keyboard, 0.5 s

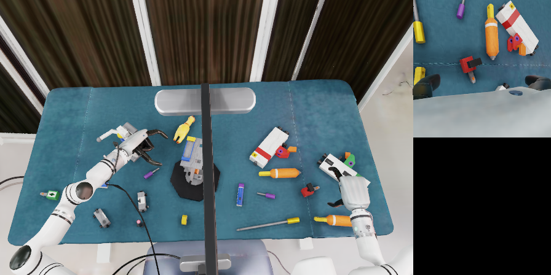R 416 1078 415, -45 78 43, 2 -48 88, 106, tips -15 67 144, -23 161 147, -24 69 86, -40 74 74, -55 78 62. L -158 1020 524, 85 51 -10, 13 -2 99, 95, tips -10 70 141, 1 154 150, 10 72 83, 28 75 80, 45 79 71. Camera 1238, -1 87 49, 100 1 0

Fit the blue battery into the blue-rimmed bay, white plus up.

R> x1 L> a70 f10 s25 q10 x5
